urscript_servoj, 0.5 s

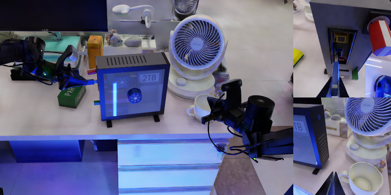R joints 0 85 33 42 -30 -5, 406 -207 176, 83 52 -18, 53 -85 1, 0. L joints 6 116 92 -44 59 61, 456 205 160, 27 -84 -46, -93 -35 9, 7. Camera -246 -40 699, 77 4 -64, 9 -99 5
servoj([0.0087, 1.4826, 0.5786, 0.7347, -0.5275, -0.0897]) # right
rq_move(255) # right
servoj([0.1045, 2.0290, 1.6076, -0.7620, 1.0302, 1.0610]) # left
rq_move(234) # left

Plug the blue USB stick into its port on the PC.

servoj([0.1032, 2.0148, 1.5941, -0.7486, 1.0509, 1.0615]) # left
rq_move(255) # left
